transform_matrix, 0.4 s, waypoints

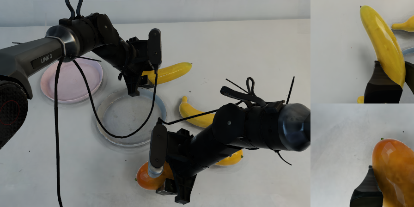R 224 47 46, 3 52 -85, 100 -7 -1, 60. L 470 81 86, 31 -42 -85, -94 -1 -34, 37. Camera 1 42 564, 62 3 -78, 1 -100 -4
right matrix: 0.068 0.997 0.031 0.224 0.850 -0.074 0.522 0.047 0.523 -0.009 -0.853 0.046; gripper: 0.060
left matrix: -0.138 -0.942 0.307 0.470 -0.906 -0.006 -0.424 0.081 0.401 -0.337 -0.852 0.086; gripper: 0.037

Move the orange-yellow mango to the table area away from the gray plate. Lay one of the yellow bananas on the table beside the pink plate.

right matrix: 0.284 0.942 0.178 0.309 0.799 -0.335 0.500 0.002 0.530 0.000 -0.848 0.108; gripper: 0.019
left matrix: 0.149 -0.889 0.434 0.494 -0.902 -0.302 -0.309 0.195 0.406 -0.345 -0.846 0.090; gripper: 0.000
